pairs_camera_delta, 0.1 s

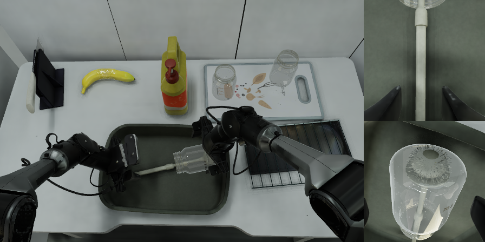R 58 89 837, -31 41 86, 34 89 -30, 98. L -130 137 854, 48 34 81, 20 86 -47, 38. Camera 869, -5 -46 -89

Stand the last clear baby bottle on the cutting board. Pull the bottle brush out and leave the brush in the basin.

R: position x=-1 y=+0 z=-11 rotation rx=+3.7 ry=-1.8 rz=-9.4 grip=+2 | L: position x=-5 y=-2 z=-13 rotation rx=-0.4 ry=+0.5 rz=+0.2
